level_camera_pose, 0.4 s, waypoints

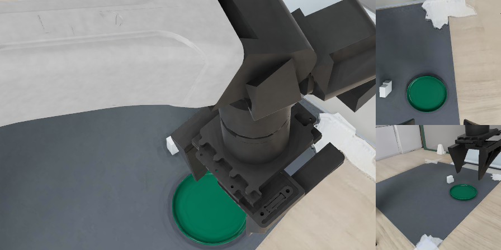R 36 577 214, 12 99 3, 64 -5 -76, 74. Camera 661, 0 89 46, 100 0 0
R509644304512599503564495424074

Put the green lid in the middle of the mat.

R509651297498600499566501425074
